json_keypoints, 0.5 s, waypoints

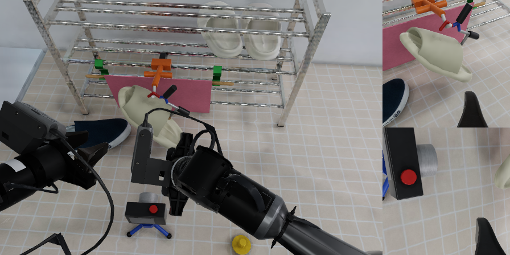R 275 69 234, 45 28 -85, 89 -7 45, 36. L 272 209 326, 76 -41 -50, -47 -88 0, 40. Camera 10 11 764, 58 5 -81, 8 -100 0
{"right": {"points": [220.4, 35.7, 336.1, 249.5, 70.7, 221.6, 299.5, 66.9, 247.0]}, "left": {"points": [180.2, 258.1, 386.4, 257.6, 182.7, 326.3, 285.8, 235.7, 326.1]}}

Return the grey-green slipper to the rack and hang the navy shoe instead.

{"right": {"points": [264.5, 16.3, 362.0, 345.6, 30.5, 270.3, 369.7, 57.7, 312.9]}, "left": {"points": [180.9, 259.3, 386.8, 257.7, 183.5, 326.3, 286.1, 236.2, 326.0]}}
